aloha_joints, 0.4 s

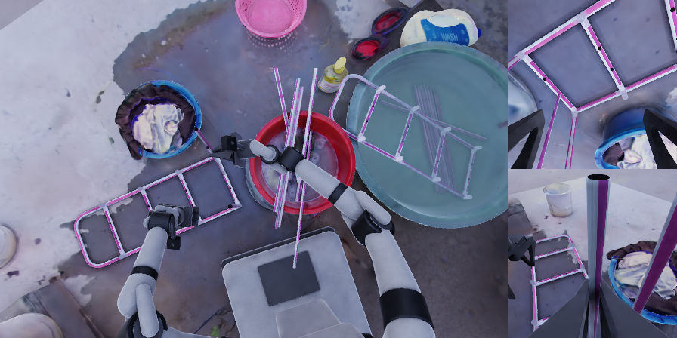R joints -41 12 -47 -65 34 2 -42, 570 117 431, 22 94 -28, 97 -24 -6, 8. L joints 58 152 50 -100 -60 -41 2, 429 291 274, 9 -4 -99, 39 92 0, 89. Camera 385 43 1384, 10 -4 -99, -30 -95 0
[1.019, 2.658, 0.865, -1.743, -1.055, -0.711, 0.037, 0.99, -0.708, 0.207, -0.816, -1.130, 0.593, 0.035, -0.738, 0.09]

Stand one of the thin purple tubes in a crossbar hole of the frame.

[1.019, 2.658, 0.865, -1.743, -1.055, -0.711, 0.037, 0.99, -0.731, 0.178, -0.862, -1.149, 0.548, 0.060, -0.705, 0.00]
